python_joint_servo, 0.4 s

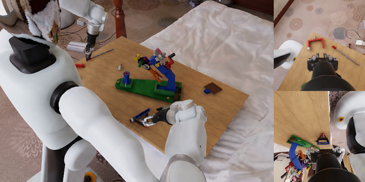R joints 42 -3 -93 117 -134 6 52, 321 -195 202, 11 74 -66, -99 15 0, 100. L joints -73 -56 137 -93 115 -46 -53, 409 376 184, -21 19 -96, 85 52 -9, 25. Camera -198 -616 1003, 52 49 -70, 69 -72 0
right.servo_j([0.726, -0.052, -1.623, 2.038, -2.334, 0.100, 0.910])
right.gripper.move(0.100)
left.servo_j([-1.273, -0.980, 2.384, -1.622, 2.001, -0.808, -0.919])
left.gripper.move(0.025)

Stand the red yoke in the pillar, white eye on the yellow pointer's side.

right.gripper.move(0.101)
left.servo_j([-1.253, -1.194, 2.573, -1.603, 1.790, -0.804, -0.812])
left.gripper.move(0.024)
